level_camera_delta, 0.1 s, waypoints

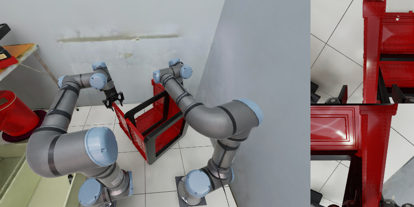R 187 697 671, 23 94 -26, 76 -1 65, 26. L -279 666 587, 15 97 -18, 76 0 65, 67. Camera 1062, -1 73 68, 100 1 0

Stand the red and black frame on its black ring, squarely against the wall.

R499500500500500500475 L482503521499500499499
